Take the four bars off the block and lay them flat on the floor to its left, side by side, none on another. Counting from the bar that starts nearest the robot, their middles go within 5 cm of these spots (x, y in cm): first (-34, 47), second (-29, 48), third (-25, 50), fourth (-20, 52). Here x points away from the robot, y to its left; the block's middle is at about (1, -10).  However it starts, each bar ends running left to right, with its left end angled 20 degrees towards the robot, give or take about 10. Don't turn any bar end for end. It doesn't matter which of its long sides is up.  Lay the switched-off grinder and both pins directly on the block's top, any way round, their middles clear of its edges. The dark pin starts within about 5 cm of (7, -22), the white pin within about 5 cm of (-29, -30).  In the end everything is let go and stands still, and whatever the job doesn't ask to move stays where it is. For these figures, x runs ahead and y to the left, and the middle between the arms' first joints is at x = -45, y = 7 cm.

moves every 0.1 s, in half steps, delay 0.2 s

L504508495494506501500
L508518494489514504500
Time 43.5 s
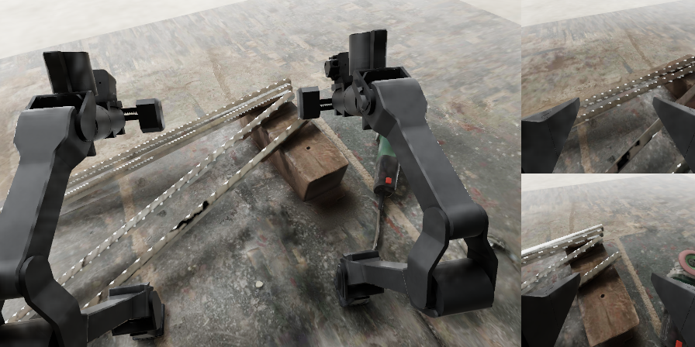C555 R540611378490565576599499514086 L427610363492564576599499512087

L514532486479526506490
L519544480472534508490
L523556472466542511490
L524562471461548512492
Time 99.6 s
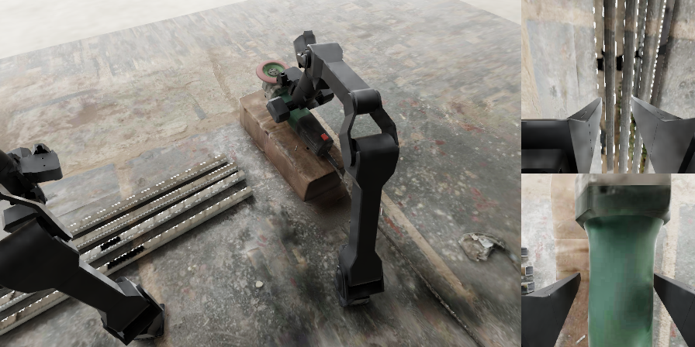C555 R524649404483594528587500550086 L384638321500600500553500415034

R523406462502502501500
R555428436499518502491
R581466416497534503491
R600498406495544503488
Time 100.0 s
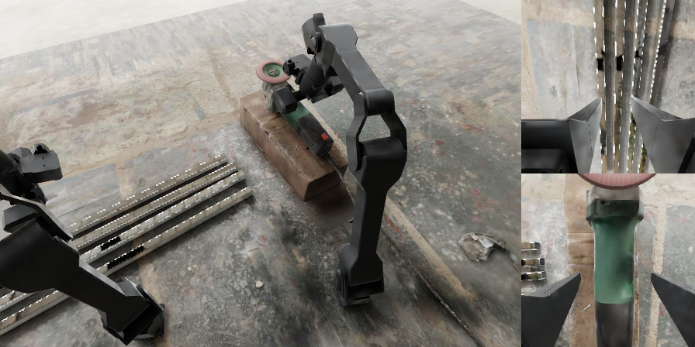C555 R529633397484594530589500546079 L384638321500600500553500415034

R600502406495544503494
R600506406495544503487
R600504406496544502495
R598512405495542503485
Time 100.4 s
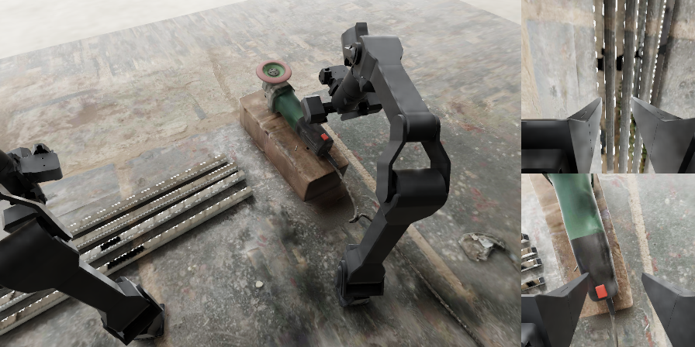C555 R550633377491595529598504517064 L384638321500600500553500415034

R597516406495542503495
R590540408496538502485
R579560410497532503495
R563588420497524503485
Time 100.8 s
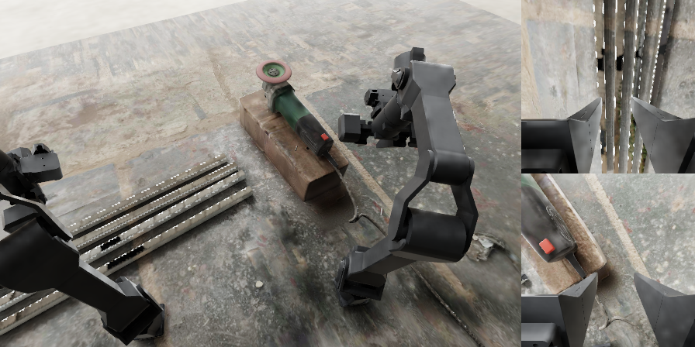C555 R570637358499596527599505486045 L384638321500600500553500415034

R551600428499518502495
R538600441499512502488
R533592447500510500500
R522566464500506500492
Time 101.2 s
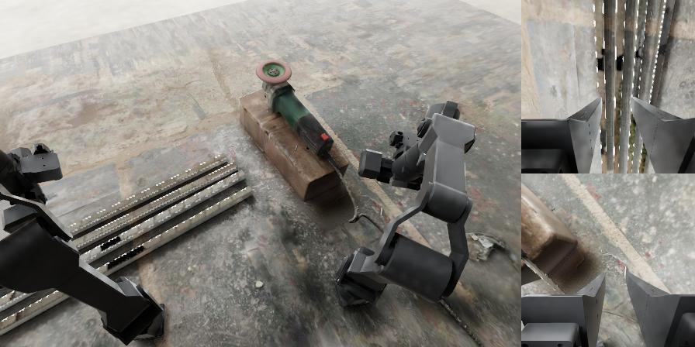C555 R581655342501597526596507473028 L384638321500600500553500415034

R516546474500504500500
R508518491
R501506498
hold
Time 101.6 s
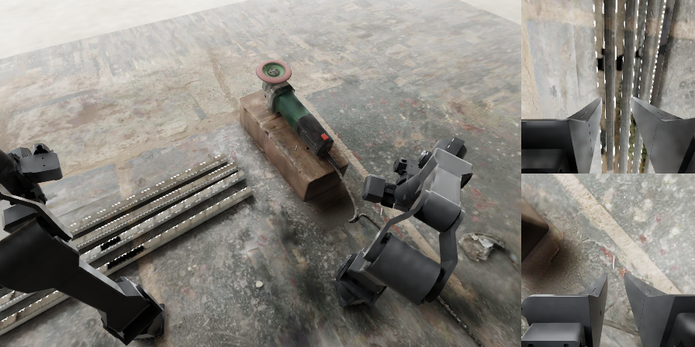C555 R584665337501597526595507470019 L384638321500600500553500415034

hold
hold
R501518506
R502536510
R501552514
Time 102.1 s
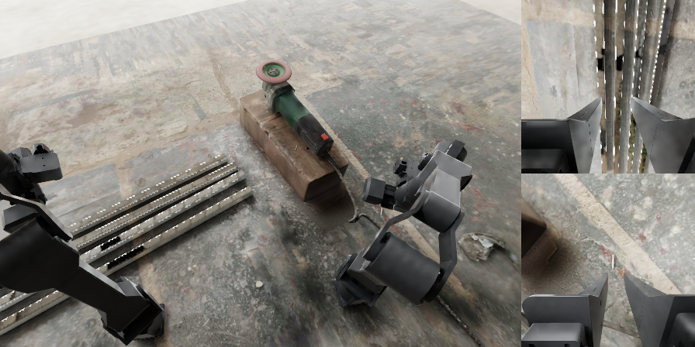C555 R584666337501597526595507470019 L384638321500600500553500415034

R500558516
R500544510500500500495
R499526507500500500495
R501516506
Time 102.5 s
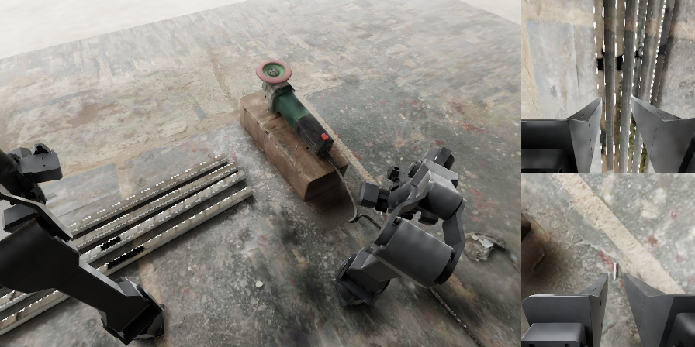C555 R584677340501596526595507470017 L384638321500600500553500415034

R501514506
R500508503
hold
hold
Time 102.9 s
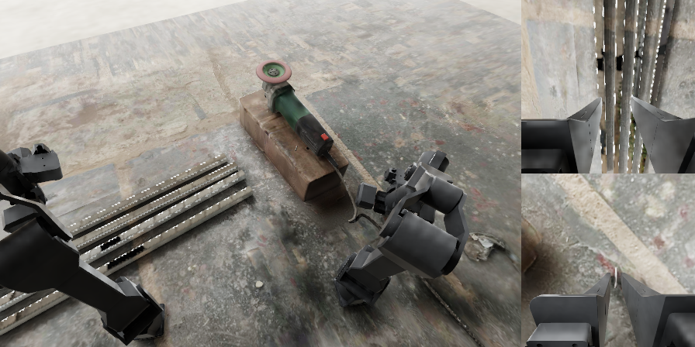C555 R584679340501597526595507470013 L384638321500600500553500415034

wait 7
R498504499
R498504499
R498504499
R500504500500498500486
R498504499500500500486
R497504500
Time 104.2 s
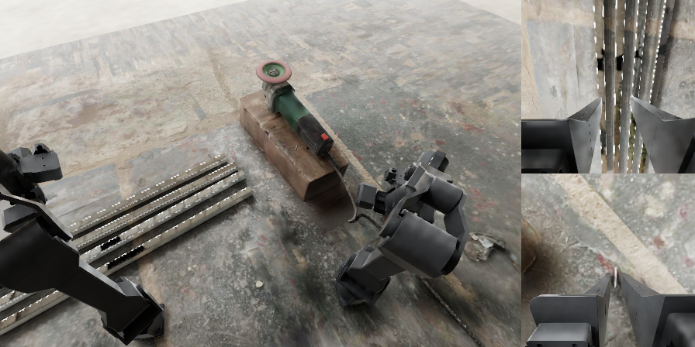C555 R585679340503597526595506469002 L384638321500600500553500415034

R490500502
R494498498
R496500499
R498490496
